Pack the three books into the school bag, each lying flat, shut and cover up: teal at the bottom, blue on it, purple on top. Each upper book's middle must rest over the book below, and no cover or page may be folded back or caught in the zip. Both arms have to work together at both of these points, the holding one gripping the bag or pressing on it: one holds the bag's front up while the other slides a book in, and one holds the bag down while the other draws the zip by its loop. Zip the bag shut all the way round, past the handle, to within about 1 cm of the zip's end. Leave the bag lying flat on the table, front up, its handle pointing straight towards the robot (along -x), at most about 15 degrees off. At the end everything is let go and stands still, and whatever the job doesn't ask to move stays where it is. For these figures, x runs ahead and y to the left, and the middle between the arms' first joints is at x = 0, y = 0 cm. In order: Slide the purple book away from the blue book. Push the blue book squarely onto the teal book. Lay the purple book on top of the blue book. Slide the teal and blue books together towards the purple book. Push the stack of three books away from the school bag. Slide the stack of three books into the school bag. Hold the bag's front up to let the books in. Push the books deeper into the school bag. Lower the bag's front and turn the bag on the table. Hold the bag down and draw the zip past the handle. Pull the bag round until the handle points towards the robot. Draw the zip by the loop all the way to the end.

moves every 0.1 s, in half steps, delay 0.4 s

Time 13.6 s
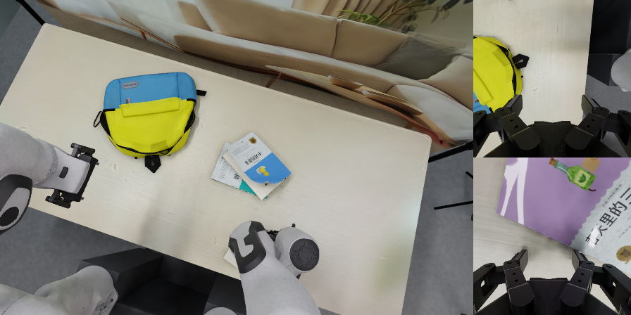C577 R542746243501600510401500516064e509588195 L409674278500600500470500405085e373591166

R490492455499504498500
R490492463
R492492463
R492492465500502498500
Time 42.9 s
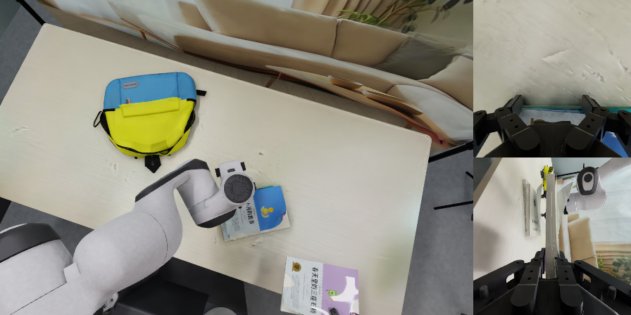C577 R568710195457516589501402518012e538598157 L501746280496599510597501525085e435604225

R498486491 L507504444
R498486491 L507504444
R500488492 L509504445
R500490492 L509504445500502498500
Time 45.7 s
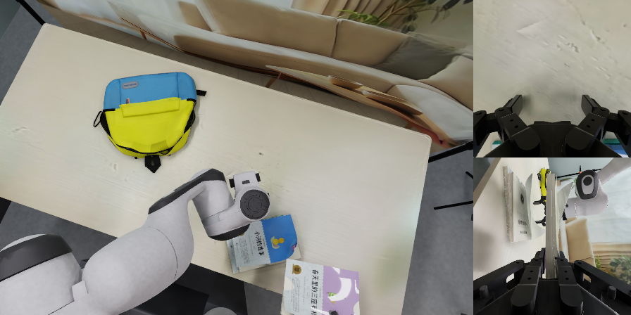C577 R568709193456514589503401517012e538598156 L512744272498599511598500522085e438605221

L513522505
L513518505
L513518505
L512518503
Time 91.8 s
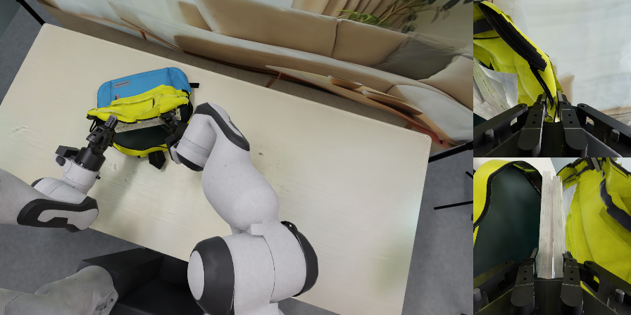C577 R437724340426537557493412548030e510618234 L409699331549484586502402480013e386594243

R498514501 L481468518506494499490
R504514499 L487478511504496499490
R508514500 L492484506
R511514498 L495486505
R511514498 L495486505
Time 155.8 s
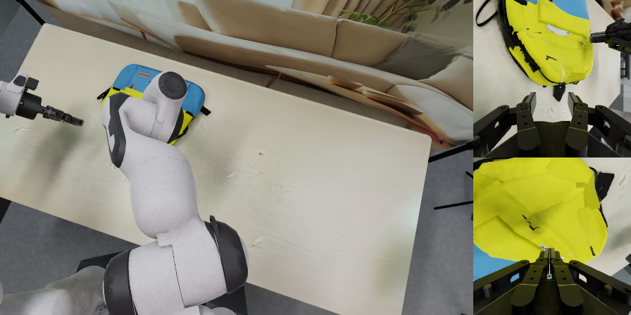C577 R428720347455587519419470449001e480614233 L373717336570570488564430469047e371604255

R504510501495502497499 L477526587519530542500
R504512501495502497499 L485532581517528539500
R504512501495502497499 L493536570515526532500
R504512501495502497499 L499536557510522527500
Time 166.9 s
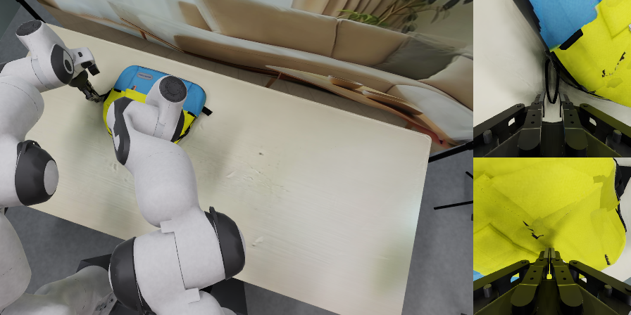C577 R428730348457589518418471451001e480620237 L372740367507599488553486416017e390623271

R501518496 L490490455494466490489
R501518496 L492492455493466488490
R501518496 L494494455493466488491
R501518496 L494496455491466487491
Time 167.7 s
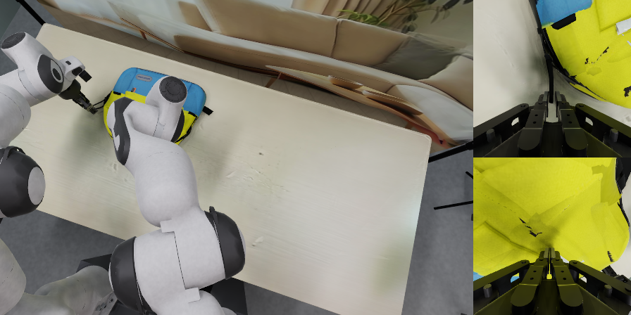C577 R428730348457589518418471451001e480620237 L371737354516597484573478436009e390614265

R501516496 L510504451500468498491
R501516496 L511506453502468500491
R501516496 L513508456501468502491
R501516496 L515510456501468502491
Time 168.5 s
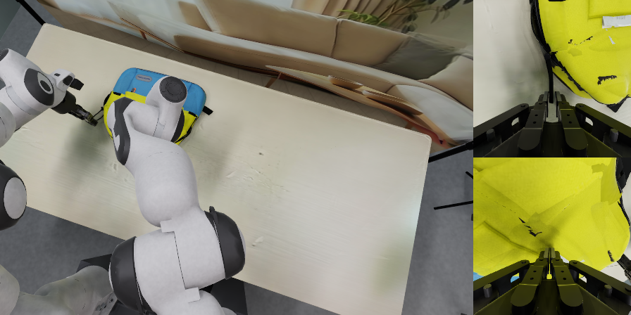C577 R428731348457589518418471451001e480620237 L375735341527595485586469459009e389605258

R499516496 L520510451500468500491
R499516496 L522512450500470500491
R497516495 L524512450500470500491
R495516495 L526512451500470500491
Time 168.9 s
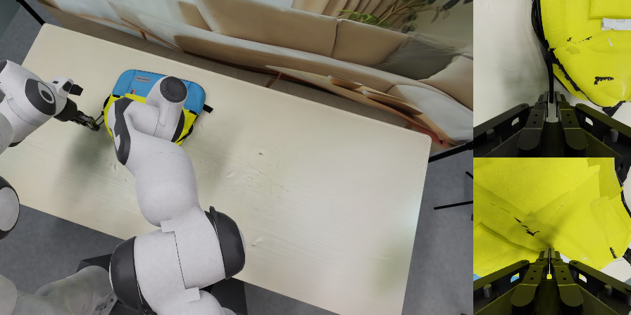C577 R428731348457589518418471451001e480620237 L377735336529595490591470471009e390601253

R495516495 L530512452500470500491
R493516494 L532510452500470500491
R494516492 L533510455500472500491
R492516492 L535510457500472500491
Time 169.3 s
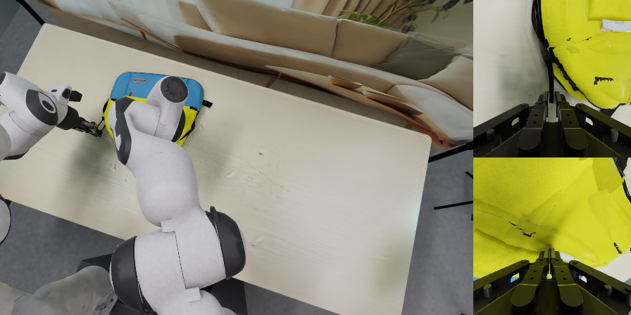C577 R428731348457589518418471451001e480620237 L380735330531595494593469483009e390598249

R490516491 L536510459500472500491
R490516491 L538510462500472500491
R490516489 L539510464502472500491
R488516489 L541510465502472500491
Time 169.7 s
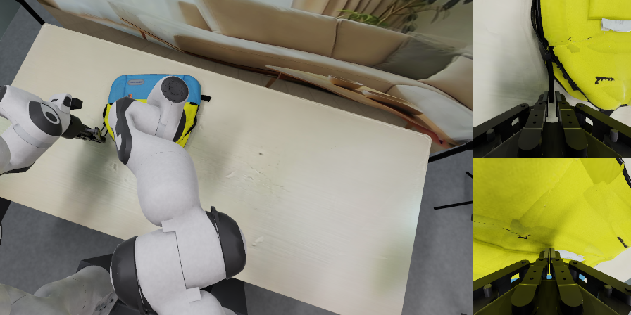C577 R429731349458589519418471451001e480620237 L384735324532595497595468495009e390595244

R488516489 L543510467502472500491
R488516489 L545510467500472502491
R486516489 L546508470500474502491
R487516487 L547508474500474502491
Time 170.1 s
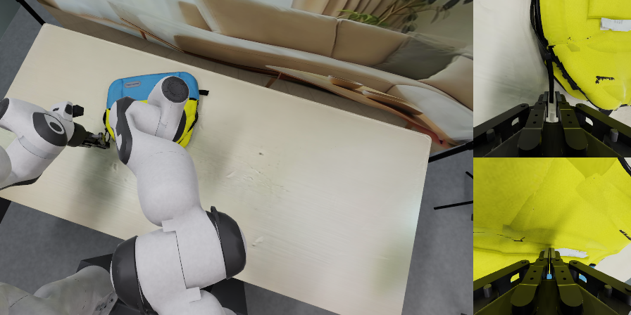C577 R429731349458589519418471451001e480620237 L388735319533594502594467507010e391592240

R487516487 L549508477501474504491
R487516487495498503499 L548508479501476504491
R485516486495496503499 L549508483501476506491
R485516484495496503499 L551508485501476506491
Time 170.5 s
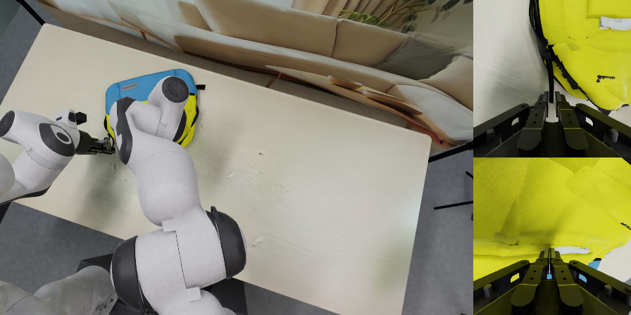C577 R429731349458589520418472451001e480620237 L394735314534594505592466519010e391590236

R485516484493498502499 L550508489501476506491
R485516484493498502499 L549508491501476506491
R485516484493498502499 L549508493501476506491
R485514484493498502499 L548508495500476508491
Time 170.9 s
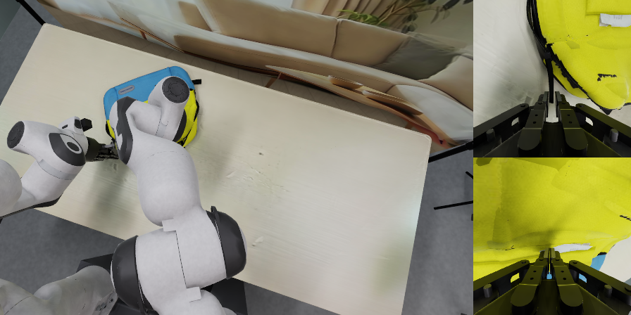C577 R430731349458588520418472451001e480620237 L400735310532594509590466529010e392589232

R485514484493498502499 L548508495500476508491
R485514484493498502499 L548508497501476506491
R485514484493498502499 L548508497501478506491
R485514484494498501499 L546508497501478506491
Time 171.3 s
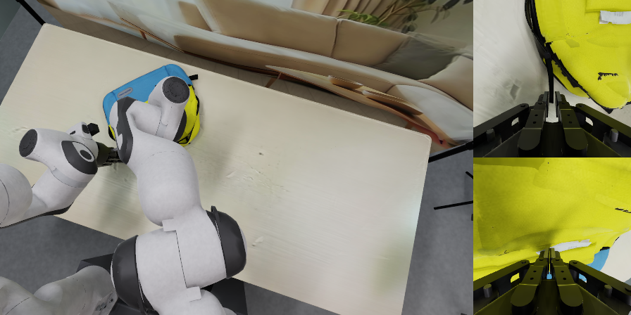C577 R430731350458588520418472451001e480620237 L406736307530595511587468538010e394588230

R485514484494498501499 L547508495500478508491
R487512485494498501499 L548508495500478508491
R487512485494498501499 L549510493500480508491
R489512485494498501499 L543510492500478508491
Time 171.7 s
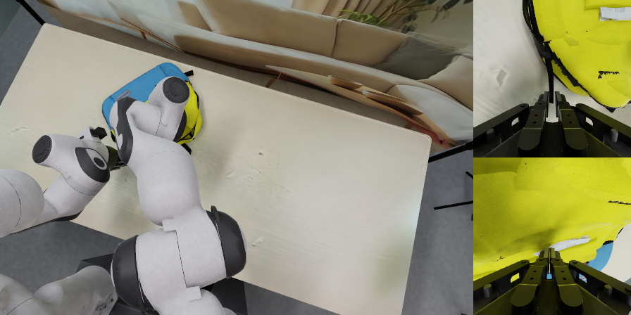C577 R429731349458588520418472451001e480621237 L413736305528595513583470547010e396588229

R489512485494498501499 L532514493500478508491
R489512485494498501499 L522516493500480508491
R489512485494498501499 L514518493500482510491
R489512485494498501499 L501520496500486510491
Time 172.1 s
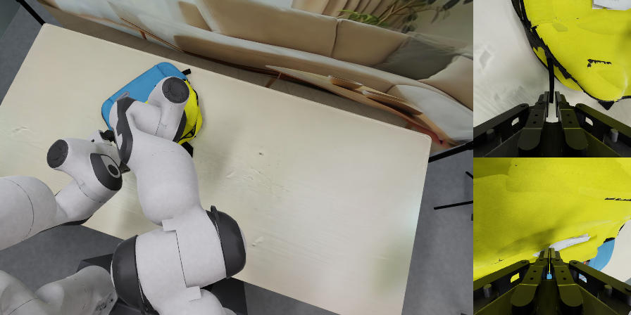C577 R429731349457588520418472451001e480621237 L421735303525596514579471554009e399588228

R489512485 L497520497500486510491
R491512487 L495520497500488510491
R491512487 L497522497500488510491
R491512487 L499522496500488510491
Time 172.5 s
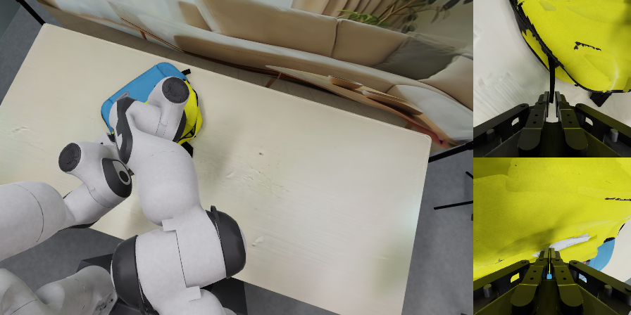C577 R429731349457588520418471451001e480621237 L428735302524596516576471559009e401588227

R491512487 L499522498499488512491
R491512487 L494522499500490510491
R491512487 L490522500500492510491
R491512487 L485522501500494510491
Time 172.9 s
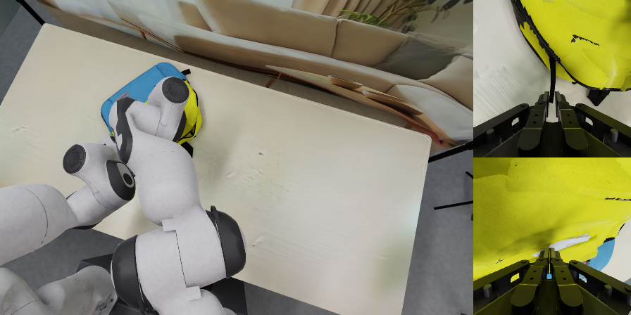C577 R429731349457588520418471451001e480621237 L430735302524596516574471561009e402588226

R491512487 L484522500500494510491
R491512487 L484522500500494510491
R491512487 L482522500500494508491
R491512487 L482522500500494508491
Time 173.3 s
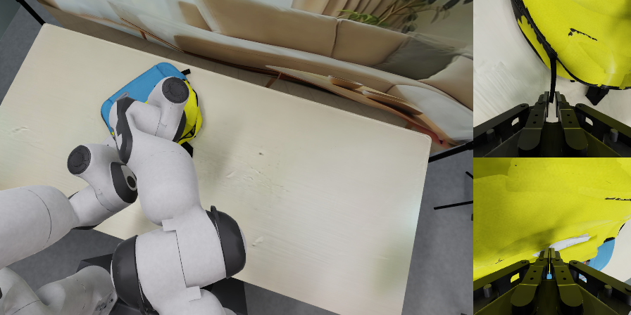C577 R429731349457588520418471451001e480621237 L431735301523596516573472563009e402588226

R491512487 L482522500500494508491
R491512487 L482522500500494508491
R491512487 L482522500500494508491
R491512487 L482522500500494508491
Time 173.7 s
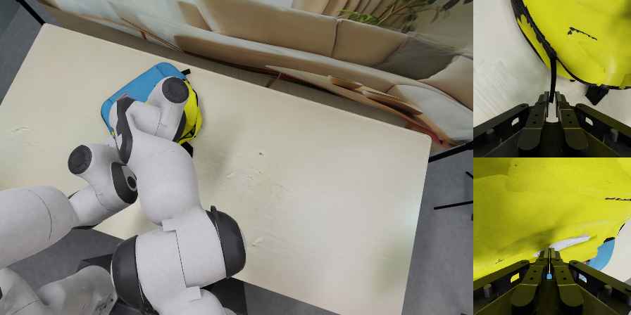C577 R429731349457588520418471451001e480621237 L432735301522596516572472563009e403588226

R491512487 L482522500500494508491
R491512487 L481522502500494508491
R491512487 L483518502500496508491
R493512488 L486512505501496506491
R493512488 L489508504
R493512488 L489508504
R493512488 L489508504
R493512488 L489508504
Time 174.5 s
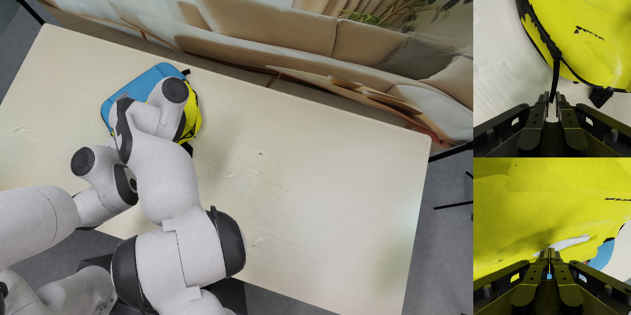C577 R429731349457588520418471450001e480621237 L431736301520597517572474564010e404589227

R493512488 L489508504
R493512488 L489508504
R493512488 L489506504
R493512488 L491506504
R493512488 L491504502
R493512488 L493502502
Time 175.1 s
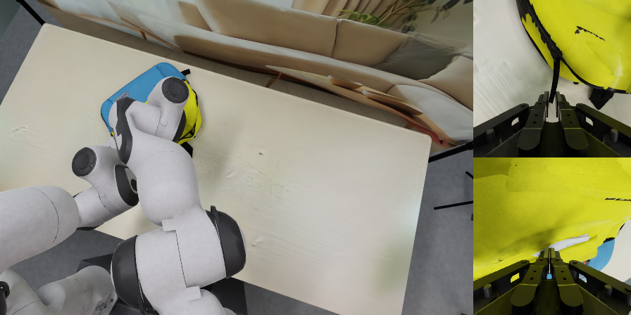C577 R429731349457588520418471450001e480621237 L431737301519597517572474565010e404589227

R493512488 L493502502
R493512488 L495500503
R493512488 L495500503
R493512488 L495500503
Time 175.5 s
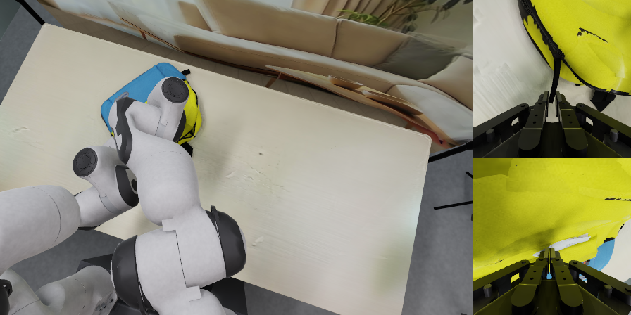C577 R429731349457588520418471450001e480621237 L430737301518597517572475565010e405589228

R493512488 L495500503
R493512488 L495500503
R493512488 L495500503
R493512488 L495500503
R493512488 L496500501
R493512488
R493512488
R493512488
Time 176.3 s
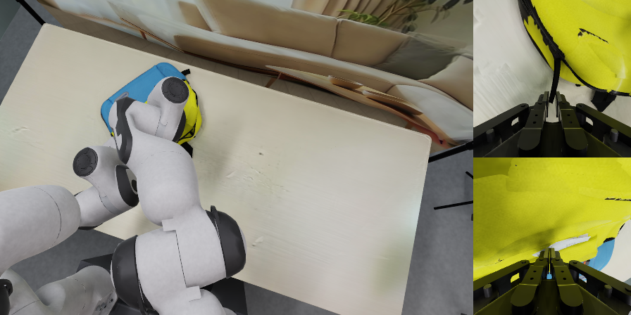C577 R429731349457588520418471450001e480621237 L430737301518597517572475565010e405589228

R493512488
R493484488496498501540
R493454488496498501540
R490438489496496499540
R493426496499494498540
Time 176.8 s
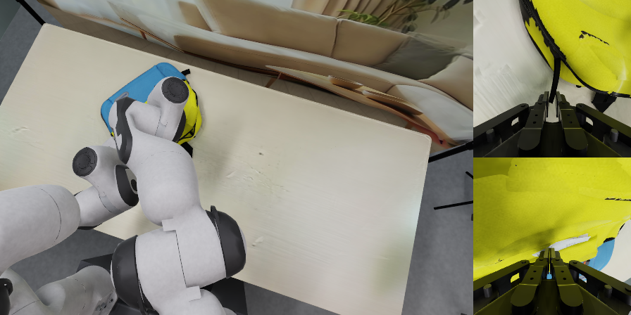C577 R429731349457588520418471450001e480621237 L429738301518597517572475565010e405589228

R491428502503490497540 L482498500499510498491
R493436504505486495540 L461498499499518498491
R492450506508482492540 L445498499499524498491
R492460506509480490537 L436494499500528498490
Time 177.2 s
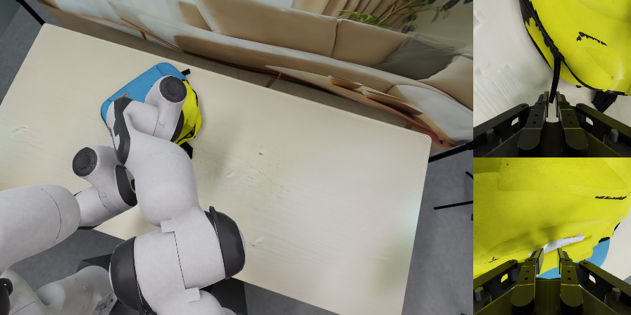C577 R426729348456588518419470449026e480620237 L429738301518597517572476565010e404589228

R492464508509478490528 L436490501501528496490
R491466510509478490520 L440486502503530497490
R490466514509478490511 L443482507503530495490
R490470516511478490500 L444478511503532495490
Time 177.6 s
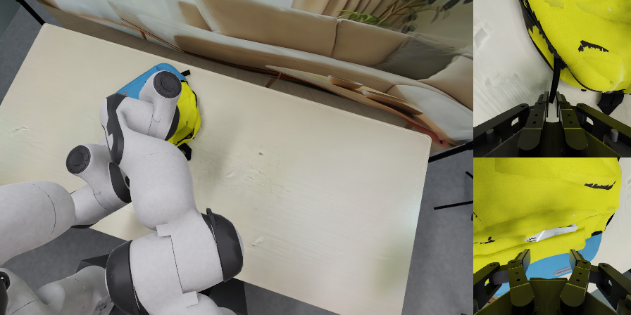C577 R423724349456588519422473444061e479619236 L424739301518597514576477561010e403589229

R487472520511476490500 L444476518505532495490
R487474520511476490500 L443474523505532495490
R487474521511478490500 L442476527507532496490
R487474521511478490500 L441476531507532496490
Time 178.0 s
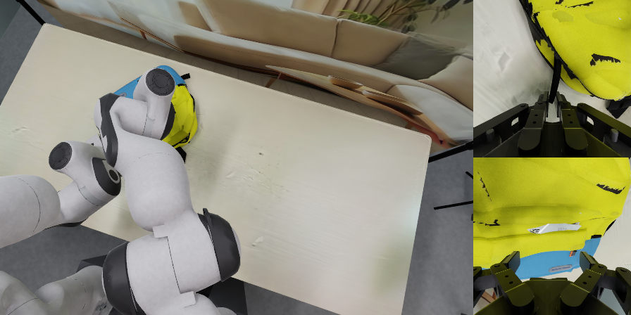C577 R420722350457588519427478435085e477619236 L413740300519598510583478551010e399589230

R485474521511478490500 L444476538507532496490
R485472521511478490500 L444476546507532496490
R485472521511478490500 L444476553509532496490
R485472521511478490500 L443476558509532496490
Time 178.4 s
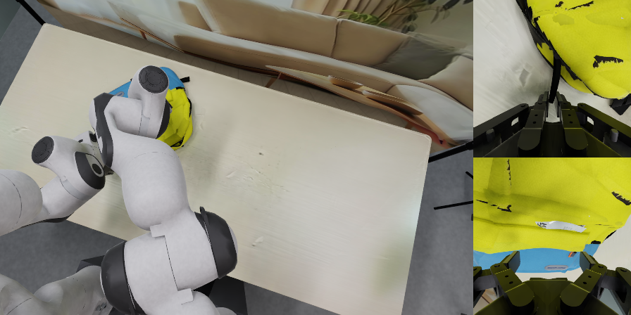C577 R417722351457588520434484427085e476620236 L404740300521598506589478539010e395589231

R485472521510476492500 L443478565509532498490
R485472521510476492500 L444482569509532498490
R487474521511478490500 L444484573508534500490
R489476522511478490500 L445484577508534500490
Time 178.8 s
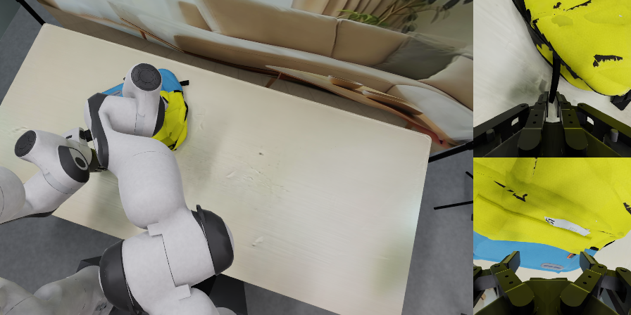C577 R414721353458589520441490420085e475622237 L395740301523597502594477527010e392588232

R493486519506484491500 L446484582508534500490
R498494516504490493500 L445484585508534500490
R503494513501494494500 L446484588508534500490
R507488512501496496500 L448484590509534498490
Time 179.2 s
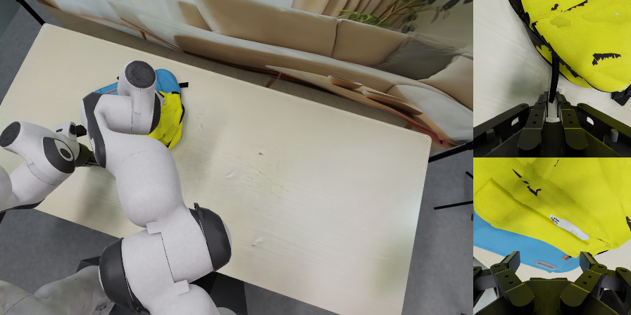C577 R410720355458588521449496414085e474624238 L387739305525597499596476514010e390589234

R507480512 L451484593509534498491
R507476512 L450484597510534500491
R507474512 L452484599510534500491
R508474510 L455484602510536500491
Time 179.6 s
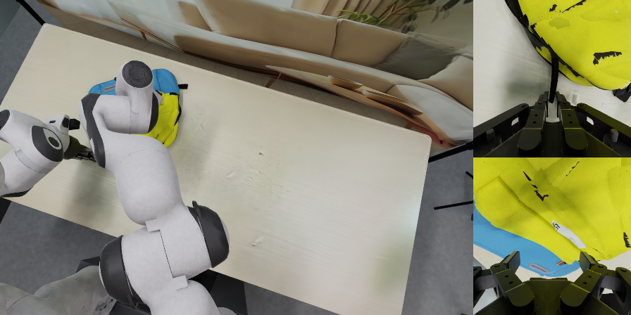C577 R409722355459589520453498412085e473626239 L379739309525597495597475501010e389592239

R508474510 L460482599508534500491
R508474510 L465482596510530500491
R508474508 L472484590510528500491
R508476508 L481484578510522500491
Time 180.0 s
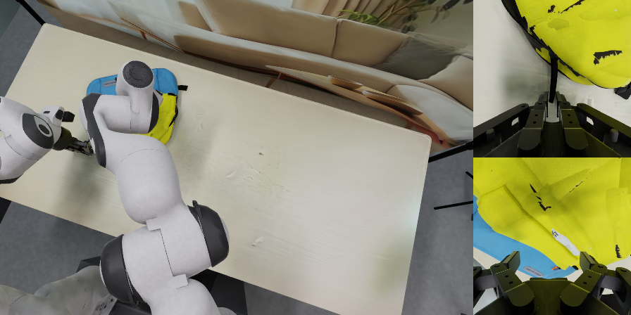C577 R409723356458589520453499412085e473626239 L371739316525597492596475488010e388595244

R508476508 L487484573510518500491
R508476508 L490484569508518500491
R508476508 L490484569508518500491
R508476508 L490484569510516500491
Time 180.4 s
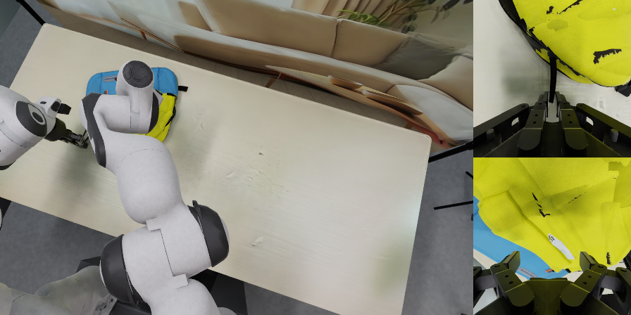C577 R409722356458589521453499412085e473626239 L366739322524596489594474477010e387598249

R509478506 L490486569510516500491
R507482504 L490486569511516498491
R508490500 L493486564510514500491
R507494498 L496486561510512500491
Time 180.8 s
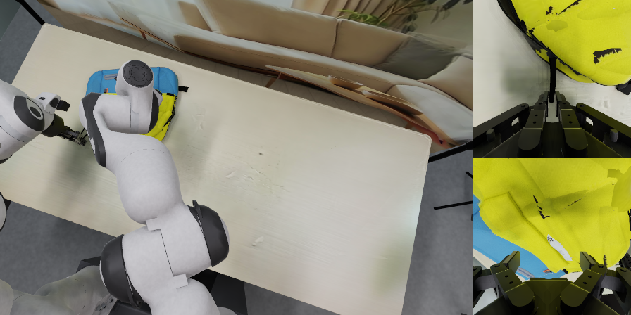C577 R409722356459589521454499411085e473626239 L364739325523596487592474472010e387600251

R505498495 L499486555510510500491
R505498495 L502486554510510500491
R505498495 L502486552510510500491
R505498495 L502486552510508500491
